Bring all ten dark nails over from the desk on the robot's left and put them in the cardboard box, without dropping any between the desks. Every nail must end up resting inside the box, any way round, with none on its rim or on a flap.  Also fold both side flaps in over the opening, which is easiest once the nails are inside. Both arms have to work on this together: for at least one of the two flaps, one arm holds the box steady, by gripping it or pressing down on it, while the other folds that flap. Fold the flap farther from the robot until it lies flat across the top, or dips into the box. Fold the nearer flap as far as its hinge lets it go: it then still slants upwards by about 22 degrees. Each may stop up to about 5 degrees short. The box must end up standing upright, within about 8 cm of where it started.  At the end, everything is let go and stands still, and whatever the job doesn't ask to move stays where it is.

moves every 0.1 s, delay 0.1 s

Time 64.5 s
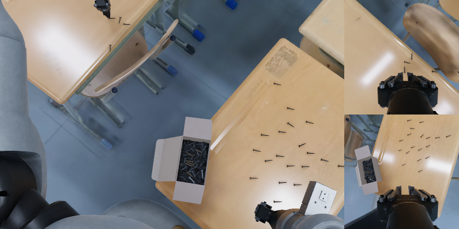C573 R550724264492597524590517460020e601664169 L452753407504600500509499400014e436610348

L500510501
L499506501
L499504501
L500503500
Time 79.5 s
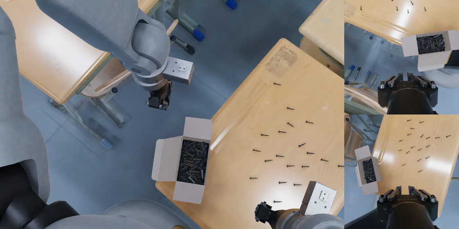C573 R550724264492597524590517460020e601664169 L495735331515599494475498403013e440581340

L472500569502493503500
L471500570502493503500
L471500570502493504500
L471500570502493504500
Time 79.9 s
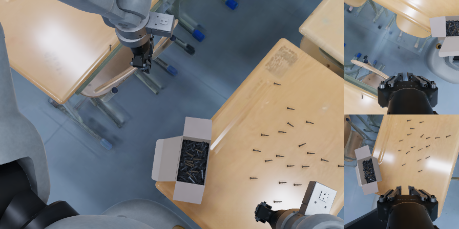C573 R550724264492597524590517460020e601664169 L483735357510599496484497401013e435582340

L470501569502493503500
L469504569502494503500e496520508
L469506569502494503500e499525510
L476514561503495502500
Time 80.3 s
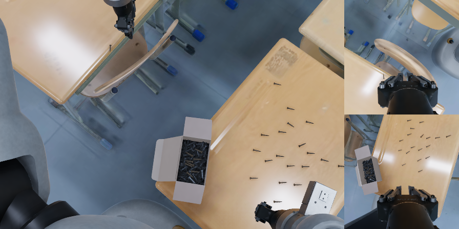C573 R550724264492597524590517460020e601664169 L470736383506600497493497400013e435588343

L479522554503496503500
L485528533501497502500
L493529522
L498522509
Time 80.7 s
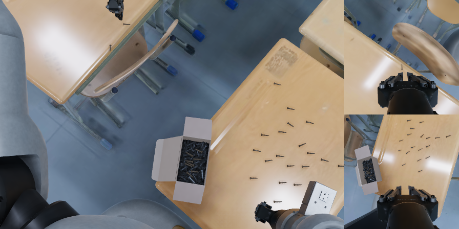C573 R550724264492597524590517460020e601664169 L463746400504600499498499400013e439600347

L500514504
L502505502
L502502500
hold
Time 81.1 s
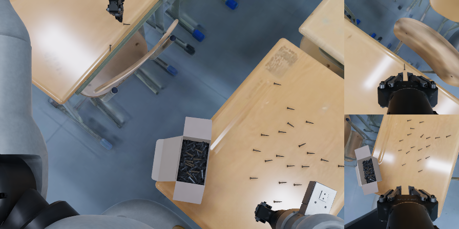C573 R550724264492597524590517460020e601664169 L462751402503600500499500400013e441605348

hold
hold
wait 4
L502505500
L504510500
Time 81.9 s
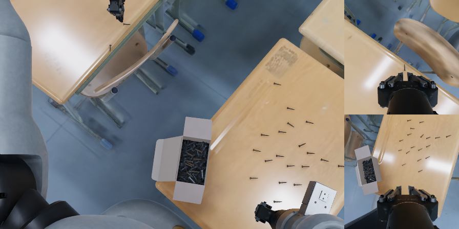C573 R550724264492597524590517460020e601664169 L463751402504600500498500400013e441606348

L504513500
L503513501
L501509502
L500505502
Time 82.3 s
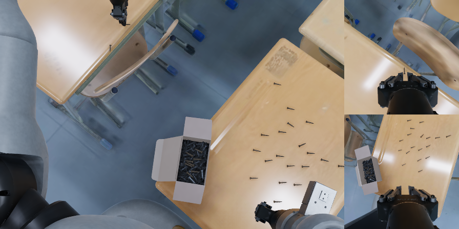C573 R550724264492597524590517460020e601664169 L464757402503600499499499400013e443610349

L501503501
L501502500
L501502501500500500495
L500502501500500500495
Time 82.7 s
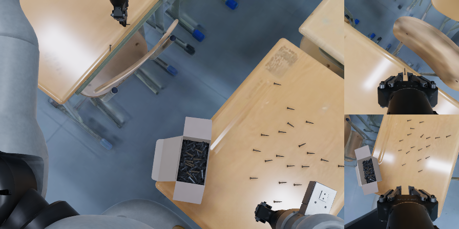C573 R550724264492597524590517460020e601664169 L464757402503600500499500400013e444611349

L500502500500500500488
L499502499500500500490
L499500499
L499498499
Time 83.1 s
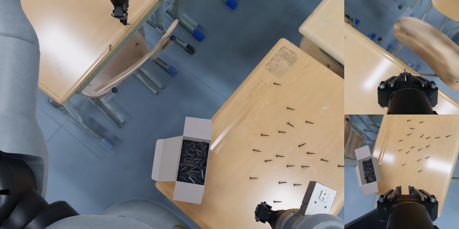C573 R550724264492597524590517460020e601664169 L464758402504600500499500400005e444611349

hold
hold
L498500501
L498500501
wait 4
L500492500
